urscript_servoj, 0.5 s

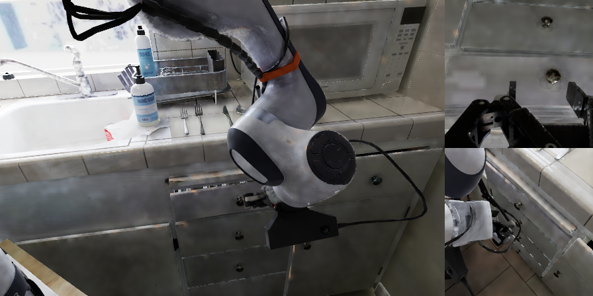R joints -29 23 -12 -129 71 134 -141, 464 -268 -121, 48 38 -79, -62 78 0, 60. Camera 13 -414 311, 75 44 -50, 48 -87 -4
servoj([-0.5135, 0.4050, -0.2169, -2.2587, 1.2397, 2.3439, -2.4553])
rq_move(81)

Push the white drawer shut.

halt
